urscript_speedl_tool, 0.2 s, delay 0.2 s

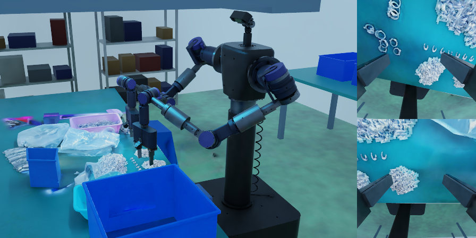R -248 790 1858, 1 100 0, -35 0 94, 90. L -160 788 1593, 0 100 0, -63 0 78, 90. Camera 871, 0 34 94, 100 0 0

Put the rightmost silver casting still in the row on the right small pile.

speedl(in_tool([0.002, 0.008, 0.001, -0.01, 0.00, 0.03]), a=5) # right
rq_move(1) # right
speedl(in_tool([0.000, 0.000, 0.000, 0.00, 0.00, 0.00]), a=5) # left
rq_move(2) # left
